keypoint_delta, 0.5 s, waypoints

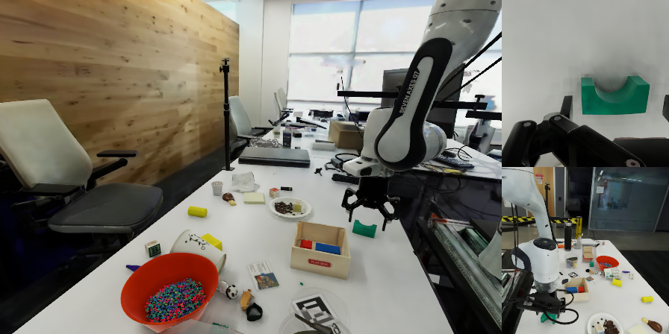R 351 400 629, 0 100 -2, 86 -1 -52, 88. Camera 430, 0 33 94, 100 -1 0

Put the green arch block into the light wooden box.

R499506506554498469447500533
